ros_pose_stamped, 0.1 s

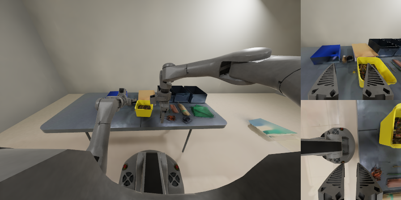R 270 -71 152, 0 0 -100, 100 -2 0, 48. L 465 219 210, 90 -3 -44, -2 -100 1, 119. Base. Camera -242 27 619, 87 -1 -50, 0 -100 2
right_pose: {position: {x: 0.2700, y: -0.0709, z: 0.1524}, orientation: {x: 0.715, y: 0.699, z: 0.000, w: 0.002}}
right_gripper: {position: 0.0479}
left_pose: {position: {x: 0.4654, y: 0.2192, z: 0.2104}, orientation: {x: 0.849, y: -0.008, z: 0.528, w: 0.011}}
left_gripper: {position: 0.1187}
base: {forward: 0.0000, left: 0.0000, turn_left: 0.000}

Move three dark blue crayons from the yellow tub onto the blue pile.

right_pose: {position: {x: 0.2701, y: -0.0710, z: 0.1524}, orientation: {x: 0.715, y: 0.699, z: 0.001, w: 0.003}}
left_pose: {position: {x: 0.4655, y: 0.2192, z: 0.2106}, orientation: {x: 0.849, y: -0.008, z: 0.528, w: 0.010}}
left_gripper: {position: 0.1185}
base: {forward: 0.0089, left: 0.0049, turn_left: -0.001}
